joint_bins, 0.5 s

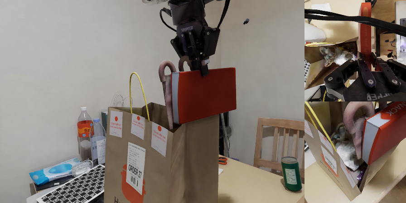R joints -82 26 114 -103 -36 83 -50, 498 76 486, -1 -27 -96, -100 8 -1, 24. Camera 170 457 491, 80 -58 -15, -59 -80 -4

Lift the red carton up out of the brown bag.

125 126 129 128 130 129 127 67
